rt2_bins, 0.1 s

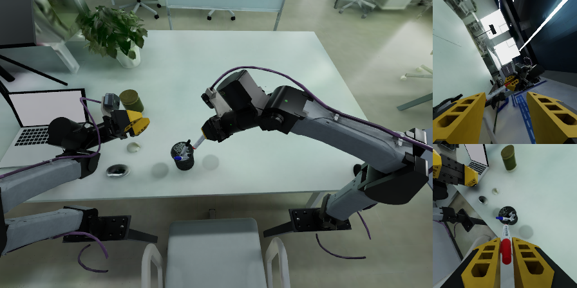R 227 5 278, 28 62 -73, 66 -68 -33, 13. L 267 202 288, 31 -94 15, -43 0 90, 59. Camera -84 6 728, 50 -4 -86, -4 -100 3

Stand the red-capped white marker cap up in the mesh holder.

0 136 134 126 128 131 124 255 128 128 128 128 128 128 90
